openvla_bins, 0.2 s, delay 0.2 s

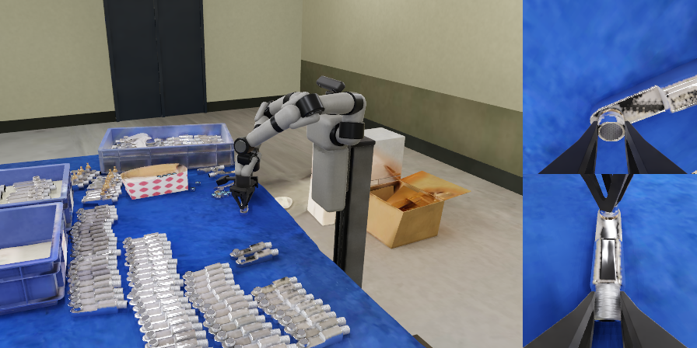R -66 99 1964, -1 77 -64, -100 0 1, 21. L -70 122 1846, 0 91 42, 44 -38 82, 23. Camera 787, 0 -94 -34

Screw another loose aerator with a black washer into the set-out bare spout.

127 128 128 128 128 128 0 128 128 128 129 138 132 44
